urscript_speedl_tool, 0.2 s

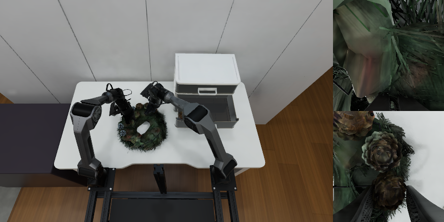R -65 947 553, -11 99 12, 59 -3 80, 36. L -188 990 497, 34 92 -22, -12 27 96, 2. Camera 1040, 1 87 49, 100 -1 0

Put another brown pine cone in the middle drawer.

speedl(in_tool([0.008, 0.002, -0.023, 0.00, 0.03, 0.00]), a=5) # right
rq_move(255) # right
speedl(in_tool([0.000, 0.000, 0.000, 0.01, 0.00, 0.00]), a=5) # left
rq_move(247) # left
